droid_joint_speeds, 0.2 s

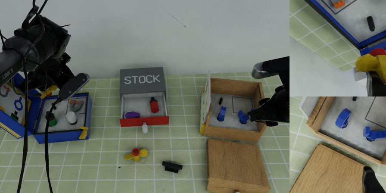R joints 15 85 -56 1 37 -1, 350 -209 151, 45 11 -88, 24 -97 0, 28. L joints -9 118 -99 30 63 104, 479 318 134, 30 42 -86, -82 57 -1, 18. Camera 24 42 581, 67 2 -74, -1 -100 -4

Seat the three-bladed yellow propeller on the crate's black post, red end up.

[-0.19, 0.23, -0.38, 1.02, 0.26, -0.09, 0.72, 0.02, -0.18, 0.05, -0.89, -0.16, 0.11, 0.87]
